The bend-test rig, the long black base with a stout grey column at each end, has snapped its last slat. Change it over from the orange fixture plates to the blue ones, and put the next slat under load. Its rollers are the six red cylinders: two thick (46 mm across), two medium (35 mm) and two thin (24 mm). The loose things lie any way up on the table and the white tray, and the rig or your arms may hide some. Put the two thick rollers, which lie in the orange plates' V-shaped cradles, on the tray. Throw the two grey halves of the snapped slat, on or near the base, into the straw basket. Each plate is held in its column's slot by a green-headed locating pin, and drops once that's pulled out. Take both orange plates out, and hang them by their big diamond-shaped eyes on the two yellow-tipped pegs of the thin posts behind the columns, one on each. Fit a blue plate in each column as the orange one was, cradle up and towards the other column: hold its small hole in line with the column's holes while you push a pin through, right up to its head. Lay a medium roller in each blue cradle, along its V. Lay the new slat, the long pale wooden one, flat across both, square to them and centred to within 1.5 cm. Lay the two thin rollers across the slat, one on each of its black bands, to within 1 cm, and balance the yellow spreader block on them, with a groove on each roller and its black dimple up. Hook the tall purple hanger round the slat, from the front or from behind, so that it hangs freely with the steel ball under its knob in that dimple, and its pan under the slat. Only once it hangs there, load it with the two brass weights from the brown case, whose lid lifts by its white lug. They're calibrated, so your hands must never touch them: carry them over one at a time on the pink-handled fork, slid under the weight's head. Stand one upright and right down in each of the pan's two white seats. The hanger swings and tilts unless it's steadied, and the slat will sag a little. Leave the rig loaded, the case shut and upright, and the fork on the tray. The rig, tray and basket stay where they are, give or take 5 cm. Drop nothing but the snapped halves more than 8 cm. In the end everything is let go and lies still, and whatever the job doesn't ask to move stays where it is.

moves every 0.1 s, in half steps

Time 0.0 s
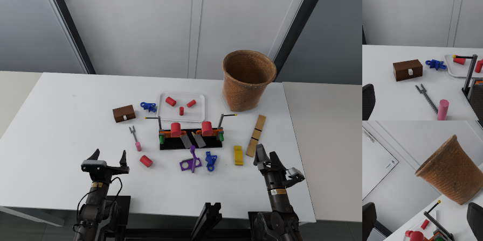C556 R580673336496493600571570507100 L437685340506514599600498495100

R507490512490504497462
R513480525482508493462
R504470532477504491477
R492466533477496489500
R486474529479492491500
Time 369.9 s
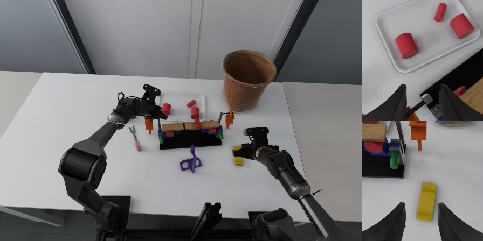C556 R569690347494578562599499511036 L477691393531579552585500448036

R531494476504498504500 L549518549500512500500
R539494472 L559522561502516500500
R521498477 L544516544500512500500
R515500477500496502500 L544520542500512500500
R515500479502498502500 L549526547502514500500
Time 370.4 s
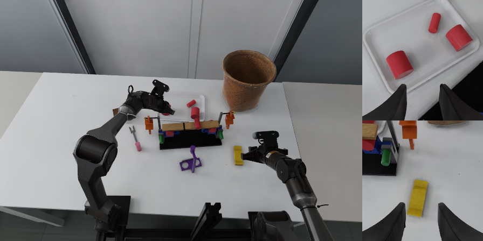C556 R576688344493576564599500511036 L486696403536579550581500442036

R519500477 L557534555502516502500
R509500481 L544526536500512502500
R505502484 L542528536500512500500
R505502486 L546532542500514498500
R507500484 L553542549500516498500
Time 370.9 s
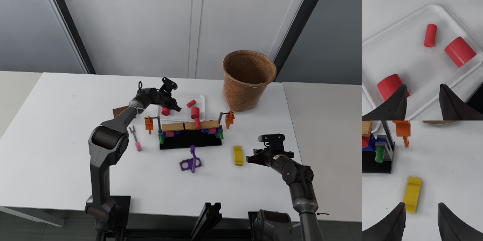C556 R580688342493576565599500511036 L494703413540578548576501435036

R505500486500496502500 L555552549500518498500
R501500486 L555556545500518500500
R499502488 L548550537500516500500
R496502492 L544546532500514498500
R492502494 L539540526500514498500
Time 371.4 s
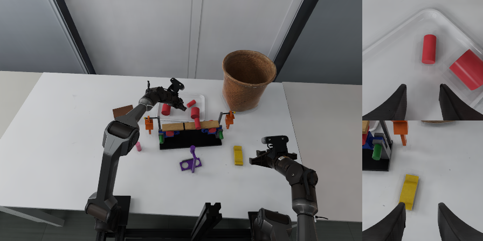C556 R582688340493575565599499512036 L503714423545577545570501429036

R490500495 L535536522500512498500
R490500495 L527524511500510498500
R490500495 L524520507500508498500
R490502495 L522516507500506498500
R492502494 L523516509
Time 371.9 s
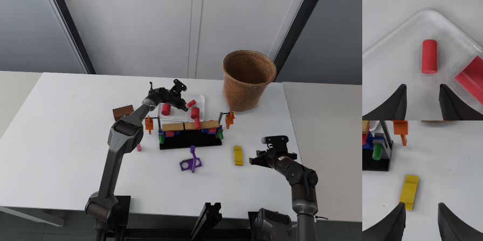C556 R582688340493575565599499512036 L506720427547576544567501426036

R492500494 L522514505
R490500495 L520512503
R490500495 L518512503
R490500495 L518512503
R492500494 L518512503
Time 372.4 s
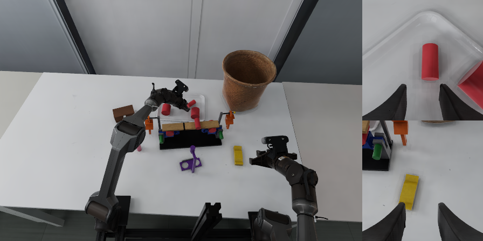C556 R582688340493575565599499512036 L508723429548576544567501425036

R490500495 L516510499
R490500497 L512506497
R490500497 L510504495
R492500496 L508502494
R492500496 L508502494
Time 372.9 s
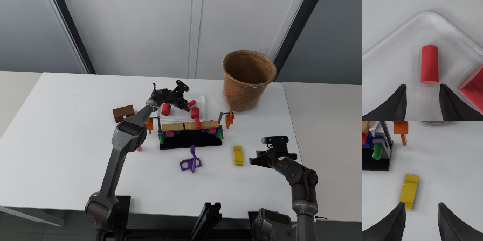C556 R582688340493575565599499512036 L509723429548576544567501425036

R492500494 L506502494
R490500495 L506502494
R490500497 L508502494
R490500497 L508502494
R492500496 L508502494
R492500496 L506502494
R492500494 L506502494
R490500495 L506502494
R490500497 L506500496
R490500497 L506500496
R492500496 L506500496
R492500496 L504502496
R492500494 L504502496
R490500495 L504502496
R490500497 L504502498
R490500497 L504502498
R492500496 L502502498
R492500496
R490500495
R490500495 L502502496
R490500497 L502500496
R492500496 L510514501498504500500
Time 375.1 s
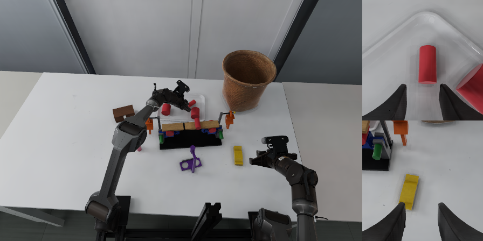C556 R582688340493575565599499512036 L510724429548576543566501425036

R492500496 L516524505
R492500494 L516526505
R490500495 L516524505
R490500497 L514518505
R490500497 L514514507
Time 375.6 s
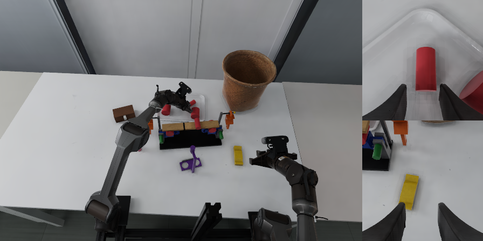C556 R582688340493575565599499512036 L513728430549576542565500424036

R490500497 L512512505
R492500496 L508508504
R492500496 L508510504
R492500496 L508510506
R490500495 L508510504
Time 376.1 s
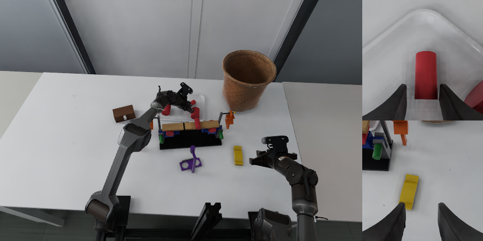C556 R582688340493575565599499512036 L514731432549576542565500424036

R490500495 L504508502
R490500497 L504502500
R490500497 L502500500498500500464
R492500496 L502498498498500500464
R492500496 L502500498498502500477
